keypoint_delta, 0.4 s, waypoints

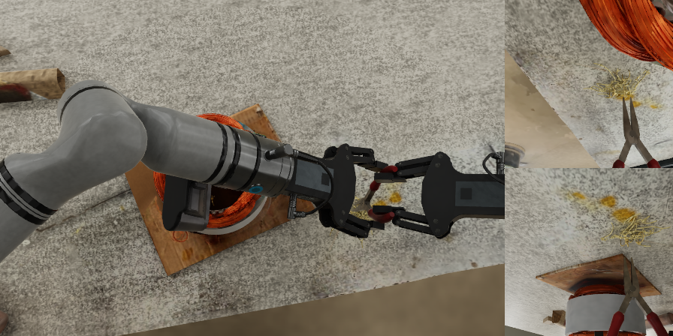R 149 636 120, -91 39 10, -10 2 -99, 29. L 136 652 122, 80 59 -8, 11 -2 99, 61. Camera 777, 0 97 23, 100 0 0

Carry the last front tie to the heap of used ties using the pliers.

R500500500500500494501500503 L500500499499500490501500512
